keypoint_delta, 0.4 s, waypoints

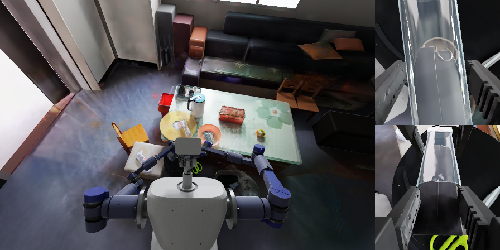R 10 1344 582, -48 84 27, 44 -3 90, 29. L -54 1392 616, 14 99 9, 52 -15 84, 44. Camera 1504, 2 83 56, 100 -3 0

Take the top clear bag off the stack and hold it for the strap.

R495504502504499511494500491 L504498500496501497501500504
